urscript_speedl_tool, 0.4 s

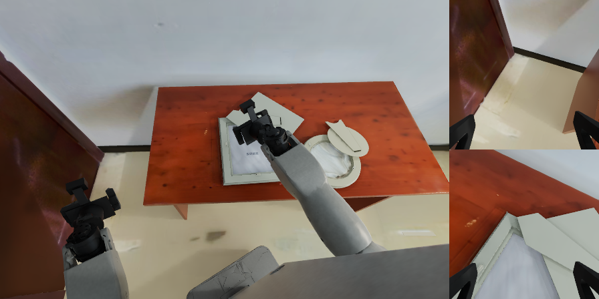R 82 664 472, -34 58 74, 85 -14 50, 89. L -396 674 195, -43 60 67, 88 13 45, 89. Base. Head -30 63. Camera 823, 1 88 48, 100 -1 0

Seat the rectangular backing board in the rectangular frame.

speedl(in_tool([0.001, 0.000, -0.001, 0.00, 0.00, 0.00]), a=5) # right
rq_move(2) # right
speedl(in_tool([0.000, 0.000, 0.000, 0.00, 0.00, 0.00]), a=5) # left
rq_move(2) # left
set_base([0.021, 0.010, 0.023])
set_head([0.00, 0.00])
